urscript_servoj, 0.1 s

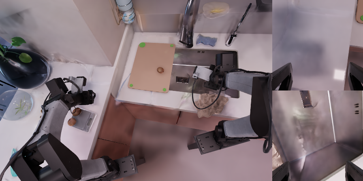R joints -18 85 30 -4 -1 -71, 293 -343 355, 48 -14 -87, 68 -56 47, 66. L joints 13 91 58 -29 15 27, 373 292 442, 49 -15 -86, -30 -95 -1, 68. Camera 3 -1 1080, 43 6 -90, -25 -95 -19
servoj([-0.3091, 1.4904, 0.5169, -0.0754, -0.0104, -1.2360]) # right
rq_move(83) # right
servoj([0.2293, 1.5897, 1.0113, -0.5082, 0.2612, 0.4746]) # left
rq_move(78) # left

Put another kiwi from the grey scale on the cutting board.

rq_move(84) # right
servoj([0.3473, 1.5348, 1.0331, -0.6032, 0.3213, 0.5747]) # left
rq_move(77) # left
